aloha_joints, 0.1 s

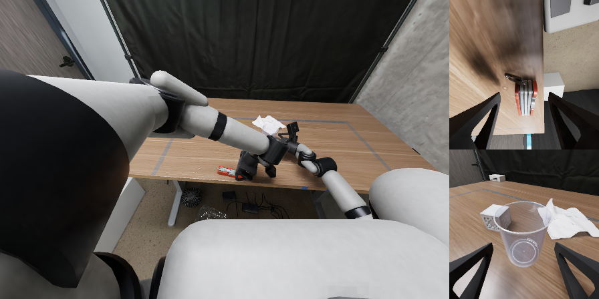R joints 10 38 1 -117 27 15 -23, 587 -185 56, 82 53 -22, 54 -84 -1, 89. L joints -75 5 -96 -97 0 75 -62, 408 -8 28, 10 33 -94, -96 27 -1, 70. Torso joints 709. Base. Camera 63 58 513, 70 -1 -72, 0 -100 1
[-1.305, 0.082, -1.675, -1.700, 0.006, 1.313, -1.081, 0.78, 0.182, 0.659, 0.009, -2.045, 0.480, 0.261, -0.405, 0.99, 0.709, 0.000, 0.000, 0.000]

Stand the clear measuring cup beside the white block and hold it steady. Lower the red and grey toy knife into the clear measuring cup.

[-1.299, 0.082, -1.679, -1.697, 0.005, 1.312, -1.075, 0.77, 0.141, 0.622, -0.021, -2.001, 0.456, 0.256, -0.405, 0.99, 0.709, 0.000, 0.000, 0.001]
